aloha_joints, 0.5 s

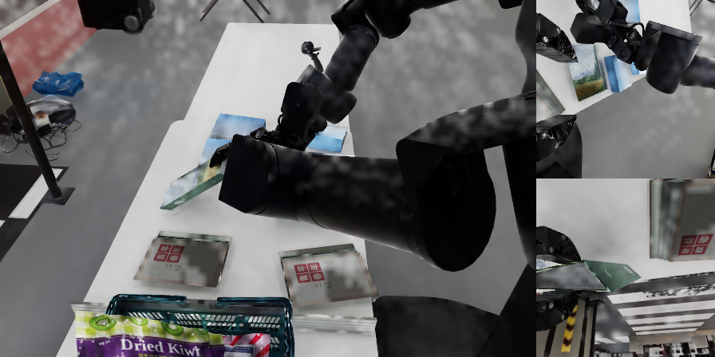R joints 121 -142 -85 -93 -24 55 -26, 589 -222 114, 84 -8 -54, 52 -14 84, 30. L joints 85 138 62 -94 56 -6 -51, 377 3 278, -33 -73 -60, -91 41 0, 68. Camera 443 616 764, 2 -78 -63, -100 -3 0
[1.478, 2.405, 1.075, -1.640, 0.971, -0.112, -0.898, 0.69, 2.103, -2.471, -1.480, -1.620, -0.414, 0.967, -0.461, 0.30]

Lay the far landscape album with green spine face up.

[1.478, 2.405, 1.075, -1.640, 0.971, -0.112, -0.898, 0.69, 2.176, -2.532, -1.464, -1.463, -0.384, 0.869, -0.494, 0.65]
